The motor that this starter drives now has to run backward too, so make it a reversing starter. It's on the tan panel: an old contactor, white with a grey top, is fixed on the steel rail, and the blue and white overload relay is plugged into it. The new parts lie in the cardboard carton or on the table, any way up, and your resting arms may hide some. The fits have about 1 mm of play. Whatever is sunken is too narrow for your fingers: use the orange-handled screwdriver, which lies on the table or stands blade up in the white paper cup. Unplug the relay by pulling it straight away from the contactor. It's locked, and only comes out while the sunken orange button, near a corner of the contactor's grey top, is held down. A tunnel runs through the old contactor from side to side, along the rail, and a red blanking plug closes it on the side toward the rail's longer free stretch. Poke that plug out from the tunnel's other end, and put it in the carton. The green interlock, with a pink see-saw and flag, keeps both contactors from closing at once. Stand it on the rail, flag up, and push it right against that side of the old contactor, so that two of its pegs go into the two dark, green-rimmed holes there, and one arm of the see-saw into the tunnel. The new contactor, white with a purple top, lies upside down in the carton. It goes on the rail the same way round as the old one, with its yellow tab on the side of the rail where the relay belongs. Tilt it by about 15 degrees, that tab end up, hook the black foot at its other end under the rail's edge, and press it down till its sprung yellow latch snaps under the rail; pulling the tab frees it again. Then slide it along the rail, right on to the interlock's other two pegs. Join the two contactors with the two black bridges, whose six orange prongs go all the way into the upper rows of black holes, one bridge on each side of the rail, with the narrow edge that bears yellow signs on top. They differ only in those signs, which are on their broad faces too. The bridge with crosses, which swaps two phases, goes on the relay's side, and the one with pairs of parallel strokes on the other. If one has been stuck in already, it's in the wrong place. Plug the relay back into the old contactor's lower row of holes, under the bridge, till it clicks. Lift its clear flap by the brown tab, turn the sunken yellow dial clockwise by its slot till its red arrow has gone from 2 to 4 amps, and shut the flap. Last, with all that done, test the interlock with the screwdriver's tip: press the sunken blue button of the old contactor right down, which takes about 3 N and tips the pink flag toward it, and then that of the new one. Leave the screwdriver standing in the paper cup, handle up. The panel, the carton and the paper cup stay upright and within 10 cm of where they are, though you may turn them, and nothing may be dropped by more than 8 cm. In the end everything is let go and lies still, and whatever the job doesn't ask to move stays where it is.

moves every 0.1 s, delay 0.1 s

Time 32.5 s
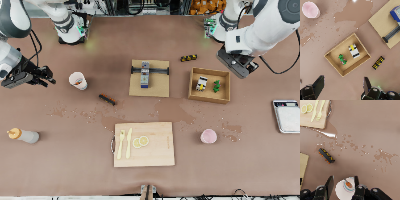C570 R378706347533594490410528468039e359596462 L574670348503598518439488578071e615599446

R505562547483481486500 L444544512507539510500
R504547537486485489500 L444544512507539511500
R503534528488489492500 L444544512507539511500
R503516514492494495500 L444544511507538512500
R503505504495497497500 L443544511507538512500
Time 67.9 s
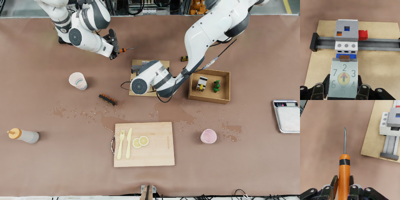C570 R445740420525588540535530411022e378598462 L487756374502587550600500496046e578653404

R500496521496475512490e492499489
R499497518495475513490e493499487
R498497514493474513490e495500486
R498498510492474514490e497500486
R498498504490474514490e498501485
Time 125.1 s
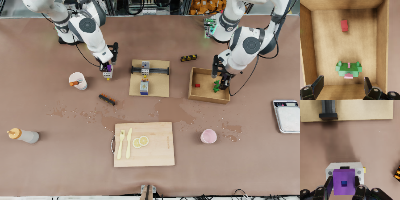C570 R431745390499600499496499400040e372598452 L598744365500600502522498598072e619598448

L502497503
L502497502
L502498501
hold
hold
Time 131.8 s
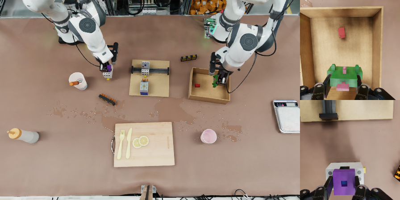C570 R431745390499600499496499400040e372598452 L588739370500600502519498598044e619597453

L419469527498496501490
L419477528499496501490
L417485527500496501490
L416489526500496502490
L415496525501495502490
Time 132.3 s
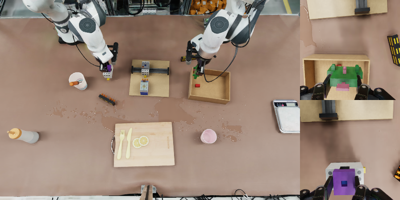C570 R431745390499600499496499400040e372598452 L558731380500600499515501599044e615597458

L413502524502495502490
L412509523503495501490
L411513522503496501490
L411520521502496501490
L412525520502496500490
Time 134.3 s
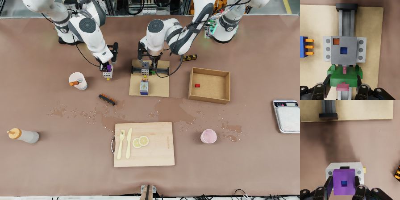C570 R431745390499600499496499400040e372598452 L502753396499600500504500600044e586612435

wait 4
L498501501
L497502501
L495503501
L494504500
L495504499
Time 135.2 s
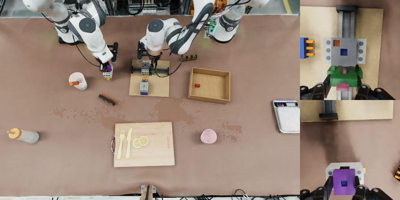C570 R431745390499600499496499400040e372598452 L502753397498600500504500600044e586612435

L496505499
L497505499
L497504499
L497504499
L497503499
L498503499
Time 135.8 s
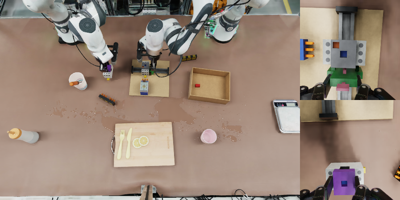C570 R431745390499600499496499400040e372598452 L501753397498600500504500600044e585613435

L498503499
L499502499
hold
hold
hold
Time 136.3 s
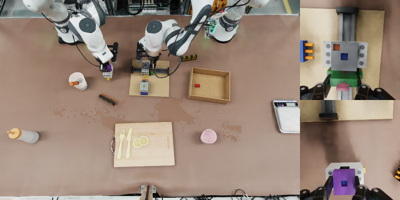C570 R431745390499600499496499400040e372598452 L500754396498600500504500600044e584614434

hold
L500499501
L499499501
L498499501
L497500500
L496500500
L496501500
L496501500
L496500500
L497500500
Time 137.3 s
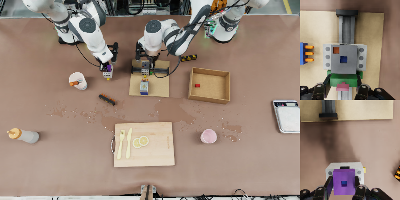C570 R431745390499600499496499400040e372598452 L499754397498600500504500600044e584614434

hold
hold
hold
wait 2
L498499500500500498490
L496499501
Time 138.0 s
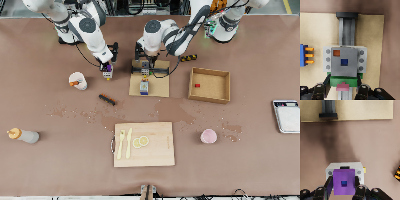C570 R431745390499600499496499400040e372598452 L498754396498600500504500600044e583614434

L493499501
L492498501500501498490
L494498500
L495498500
L495499500
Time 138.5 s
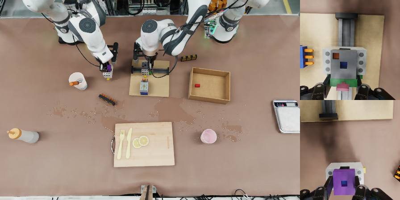C570 R431745390499600499496499400040e372598452 L497754397501600500504500600044e582615434

L495499500
L495499500
L495499500
L495499500
L495499500
L495499500
L495499500
L495499500
L495499500
L495499500
L495499500
L495499500
L494499500500500502490
L492499500500500503490
L492499500500500503490
L492499500500500503490
L492499500500500503490
L492499500
L493499500
L493499500
L493499500
L493499500
L493499500
L493499500
L493499501
L493499501
L493499501
L493499501
L493499501
L491498501
L490498501
L490498501
L491498501
L491498501
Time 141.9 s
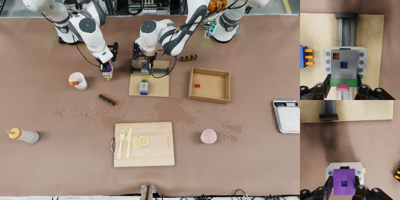C570 R431745390499600499496499400040e372598452 L497754396501600500505500600044e582615434

L492498501
L492498501
L492498501
L492498501
L493498501
L493498501
L493498501
L493498501
L493498501
L493498501
L493498501
L493498501
L495499501500500502490
L498499501500500501490
L498499501500500501516
L498499501500500501516
L498499501500500501516
L499500501500500500511
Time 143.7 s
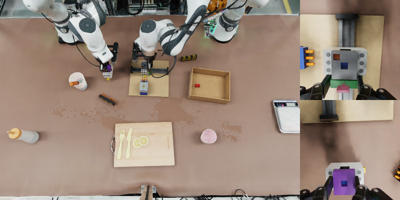C570 R431745390499600499496499400040e372598452 L495753396501600499505501600060e582616434

L503502501
L503502501
L503502502
L503502502
L503502502
L503502502
L503502502
R501487500 L504490502
R502473500 L504477502
R507448501498500500490 L511457498501498499500
R511426503497500499490 L519438494501496499500
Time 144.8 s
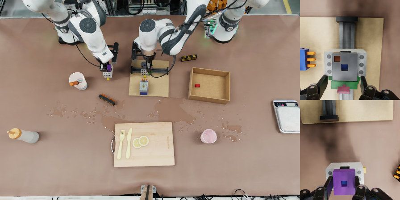C570 R433740390498600501497500400040e369597455 L494750396500600499505501600060e585613436

R517409506495500499490 L537427484501492499500
R521401508493501499490 L553422476501490499500
R529405510492501500490 L568428472501488500500
R536413510491501500490 L577435472502487500500
R547427509490501501490 L582444473502486500500
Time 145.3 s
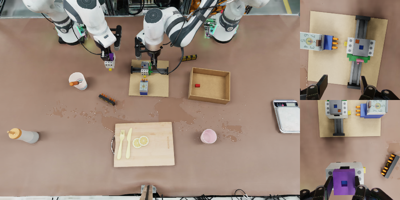C570 R443709393500600497498497400040e360596462 L506727385500600498491502600060e595606442

R556438507490502502490 L583449473502486500500
R566455506489502503490 L582455473502485501500
R575468504488502503490 L581458474502485501500
R582490501488502503490 L582464473502484501500
R586507500488503503490 L582468473503484502500
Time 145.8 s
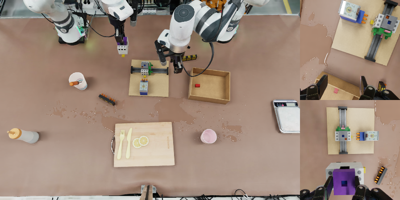C570 R471691400501599486499486401040e368597462 L536710368502600498468503595060e609599451

R584528498489503504490 L579479475503485502500
R582541496489503503490 L576488476503485502500
R574555494489502502490 L560499485503489502500
R567563493490502501490 L545506493503492502500
R555571493491502500490 L526506503503496503500
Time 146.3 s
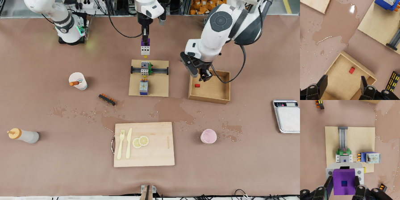C570 R495706404497598478499478402040e388603455 L558708357502600499453502588060e614598453

R545575493491502499490 L512502507502499503500
R534574492492501499490 L505499508501501503500
R525571492493501499490 L503498507501501503500
R517555492494501498490 L503497507501501503500
R513541491494501498490 L503497507501501503500
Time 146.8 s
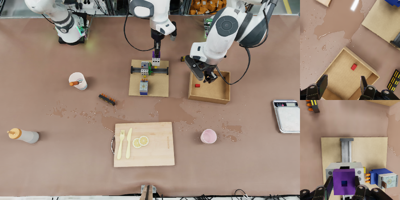C570 R506738405496597474499474403040e407614449 L560709357502600500451500587060e615598454

R509527490494501498490 L504497506
R507519490495501498490 L505497505
R506509491495501497490 L505497503
R506502491495501497490 L503497502
R505498492495501498490 L501499501
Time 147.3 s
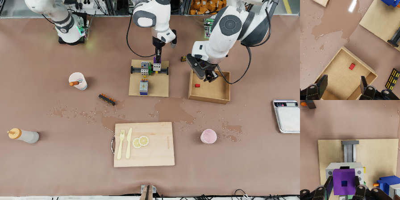C570 R507746404496596474499474404040e412618448 L562708359500600501452499588060e616597455

R505496492495501498490
R504496493495501498490
R504496493495501498490 L498501499
R503497494496500498490 L498501499
R502498497 L498501499
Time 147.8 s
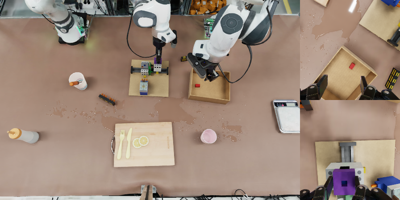C570 R508745403497595470498470405040e412619448 L562708359500600501452499588060e616597456

R500499498 L498501499
L498501499
L498501499
L498501499
R498501501 L498501499
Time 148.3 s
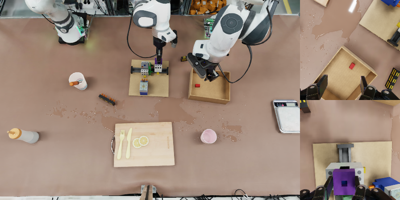C570 R509745402498595469498469405040e413619448 L562708359500600501452499588060e616597456

R498501501 L499501499
R498501501 L499501499
R498501501 L499501498
R498500501 L499501498
L499501498
L499501498
L499500498
L499499498
hold
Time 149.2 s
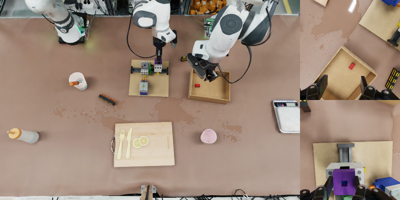C570 R509746402498595469498469405040e413619448 L562709359500600501452499588060e616597455

hold
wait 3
R499503501
R499508502501500500490
R499511502
R500513502
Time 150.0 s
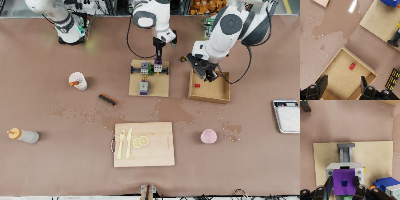C570 R508747403498595470498470405040e413619448 L561709358500600501452499588060e616597455

R501513501
R502514499
R503514499
R504515498
R504513498
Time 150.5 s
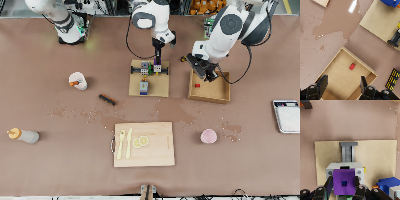C570 R507749404498595470498470405040e413619448 L561709358500600501452499588060e616597455

R504510497
R504508495
R504506492
R504506490
R504506488
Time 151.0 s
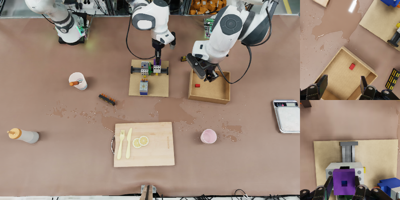C570 R507750403498595470498470405040e413620448 L561709358500600501452499588060e616597455

R505506487
R505506487
R505505487502500500490
R505505486503500500490
R505505486504500500490
R505505485505500500490
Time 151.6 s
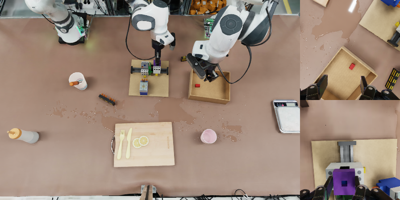C570 R507750402498596471497470404040e413620447 L561709358500600501452499588060e616597455

R505505485505500500490
R505505486504500500490
R506505485507500500490
R506505485511500500490
R506505484514500500490
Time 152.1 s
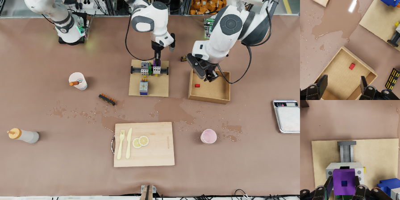C570 R507750401499597475497475403040e413620445 L561709358500600501452499588060e616597455

R506506484515500500490
R506507485515500501490
R507509486514500501490
R507510487514500501490
R507512488513500500490
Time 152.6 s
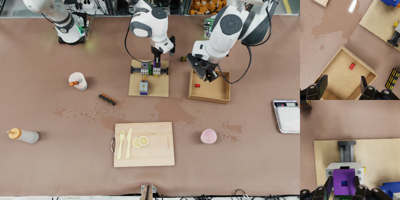C570 R507749399499599490497490401040e411621439 L561709358500600501452499588060e616597455

R506512490510500500490
R506513491508500500490
R506513493506499500490
R507514497506499501490
R507514501506499501490
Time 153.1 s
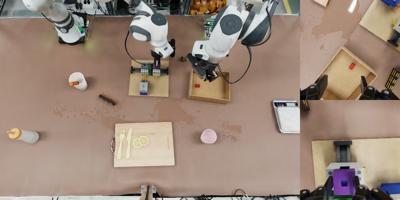C570 R506749396500600494496494400040e411622436 L561709358500600501452499588060e616597455

R508514503505499501490
R508514503505499501490
R508514503505499500490
R507514504504500500490
R507514504504500499490
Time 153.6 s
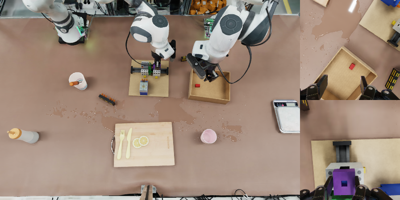C570 R507749395499600496497496400040e411623436 L561709358500600501452499588060e616597455

R506514505503500499490
R506514505503500499490
R506513505
R506513505
R506514505
R506513505
R506513505
R504508504
R503503503501500500490
R501497502
R500492501500500500490
R501491506495500500490
R502490510490500500490
R503489516484500500490
R503489521479500500490
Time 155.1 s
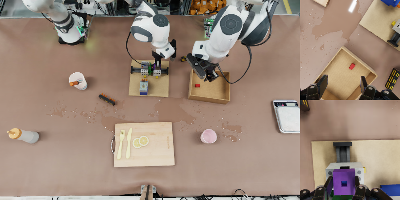C570 R508749396498600491498491400040e412623438 L561709358500600501452499588060e616597455

R500489522479501500490
R497489521481501499490
R494489512487501499490
R492488503492501498490
R492486495495501498490
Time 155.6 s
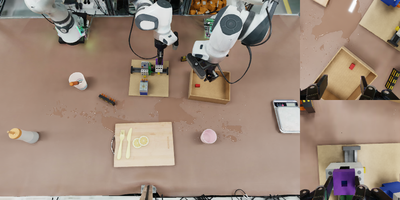C570 R510750405497596473499473404040e414621446 L561709358500600501452499588060e616597455

R492485492496501498490
R493485494496501498490
R494485497496500498490
R495487500497500498490
R495491502
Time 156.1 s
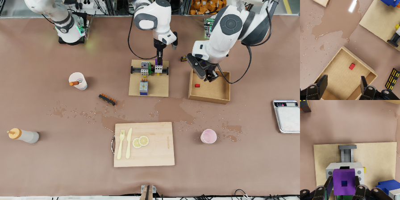C570 R509747402498596470498470405040e413620447 L561709358500600501452499588060e616597455

R497495502
hold
R501502500
R503504499
R503503498
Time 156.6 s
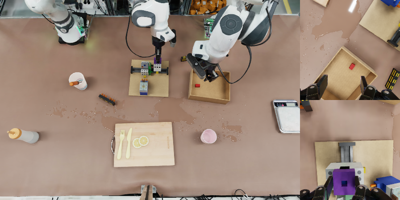C570 R507745403499595470498470405040e411618448 L561709358500600501452499588060e616597455

R503503498
R503503499
R503503499
R503503499
R503503499
R503503499
R503502499
R503501499
R504499498
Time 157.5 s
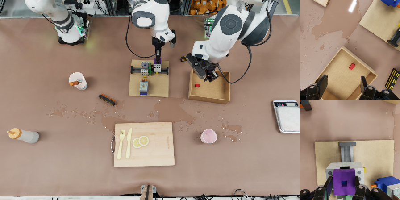C570 R507746403499595470498470405040e412618448 L561709358500600501452499588060e616597455

R503499499
R502499499
hold
hold
hold
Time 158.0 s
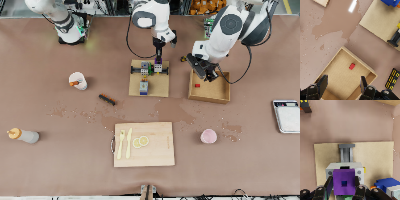C570 R508746403499595470498470405040e413619447 L561709358500600501452499588060e616597455

hold
R500505500
R501510500
R501513500
R501514500
R502513500
R503511500
R503507499
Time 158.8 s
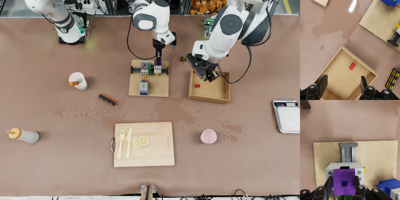C570 R508751403498595470498470405040e414621447 L561709358500600501452499588060e616597455

R503503499
R502503497
R501503494
R501502492
R500502490
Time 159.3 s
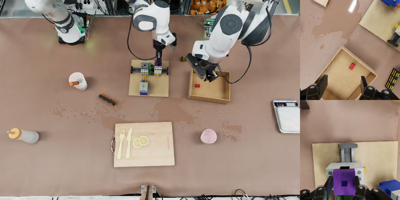C570 R509751402498595469498469405040e414621446 L561709358500600501452499588060e616597455

R500502489
R500503488
R499503490502500500490
R499503489503500500490
R499502488504500500490
R499502488506500500490
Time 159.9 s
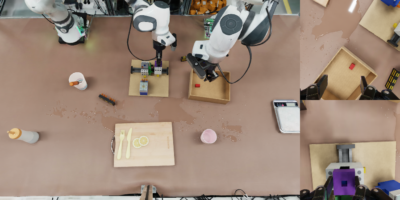C570 R509751401498595470497469405040e414621446 L561709358500600501452499588060e616597455

R499502488505500500490
R499502488504500500490
R499502488507500500490
R499503488511499500490
R499503488514499500490
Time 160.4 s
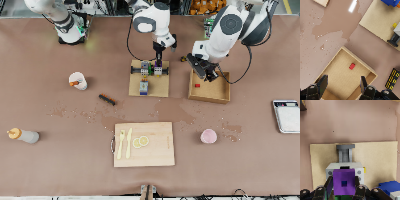C570 R509751400499597474497474403040e414622444 L561709358500600501452499588060e616597455

R499504488516500500490
R499504489515500500490
R499505490515500500490
R499506491513499500490
R499507492513499499490
